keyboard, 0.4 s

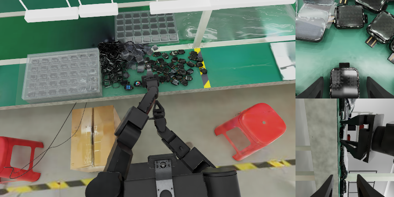R 36 1153 447, -16 0 99, -1 -100 0, 29. L -8 1151 611, -9 79 61, 99 0 14, 52. Camera 1165, -1 92 38, 100 2 0

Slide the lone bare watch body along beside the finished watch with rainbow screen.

L> a1
